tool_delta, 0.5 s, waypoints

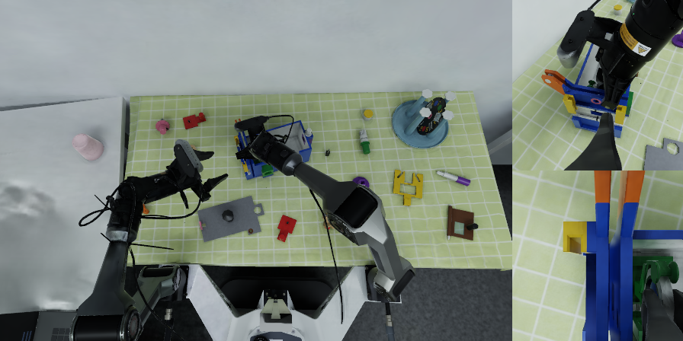R -43 900 384, -11 93 35, 96 0 29, 11. L -145 747 274, 70 54 46, 52 5 -85, 64. Camera 999, -5 94 33, 100 6 0

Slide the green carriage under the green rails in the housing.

R500501486500502500502 L499500500500500500501
